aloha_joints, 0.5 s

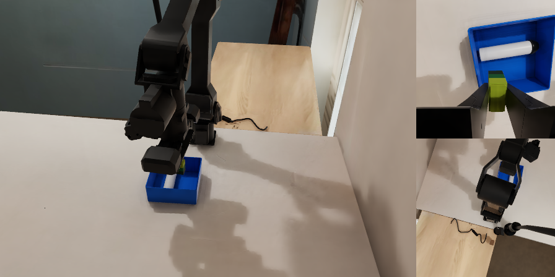R joints -8 83 61 -71 -1 89, 222 -29 91, -5 3 -100, -99 13 6, 14. Camera 823 89 581, -82 -7 -57, -9 100 0
[-0.148, 1.452, 1.060, -1.236, -0.019, 1.549, 0.16]

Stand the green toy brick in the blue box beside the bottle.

[-0.078, 1.384, 0.977, -1.193, 0.002, 1.477, 0.00]
